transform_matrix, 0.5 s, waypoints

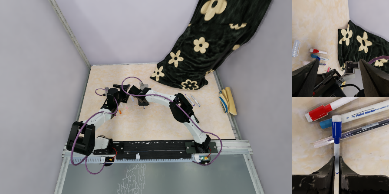R 329 67 17, 47 -3 -88, -4 -100 1, 8. L 376 180 139, 89 -18 -42, 39 -17 91, 81. Camera -159 27 963, 50 2 -87, -1 -100 -3
right matrix: 0.882 -0.037 0.470 0.329 -0.027 -0.999 -0.028 0.067 0.471 0.012 -0.882 0.017; gripper: 0.008
left matrix: 0.232 0.390 0.891 0.376 0.969 -0.167 -0.179 0.180 0.079 0.906 -0.417 0.139; gripper: 0.081

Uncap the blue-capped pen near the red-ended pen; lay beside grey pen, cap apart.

right matrix: 0.903 0.155 0.400 0.316 0.122 -0.987 0.108 0.049 0.412 -0.049 -0.910 0.101; gripper: 0.000
left matrix: 0.331 0.353 0.875 0.377 0.941 -0.186 -0.281 0.156 0.064 0.917 -0.394 0.148; gripper: 0.082
